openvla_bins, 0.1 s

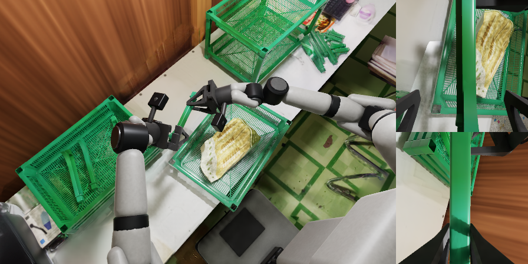R -20 -85 758, -91 19 37, -42 -46 -79, 20. L -72 7 728, 55 4 83, 81 20 -54, 90. Camera 861, 0 -40 -92

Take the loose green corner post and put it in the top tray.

128 128 128 128 128 128 0 128 128 128 129 129 128 247
